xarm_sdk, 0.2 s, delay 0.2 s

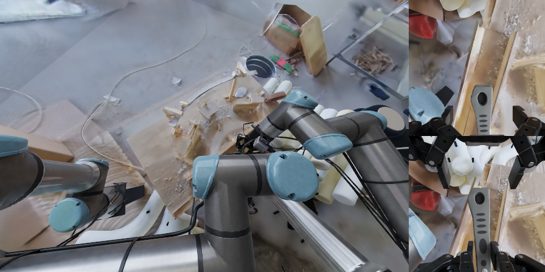R 119 -231 239, -32 34 -88, 73 68 0, 28. L 56 -169 281, 4 -5 -100, 73 68 -1, 88. Camera 74 -3 765, 29 -13 -95, -17 -98 9
right.set_servo_cartesian([119.0, -231.3, 238.6, -179.7, -28.0, 132.7])
right.set_gripper_position(272)
left.set_servo_cartesian([56.3, -169.4, 280.7, -179.7, 3.8, 133.1])
left.set_gripper_position(850)

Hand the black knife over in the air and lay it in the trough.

right.set_servo_cartesian([118.9, -231.4, 238.6, -179.7, -27.9, 132.8])
right.set_gripper_position(0)
left.set_servo_cartesian([57.4, -169.6, 261.1, -179.6, 3.9, 132.7])
left.set_gripper_position(633)
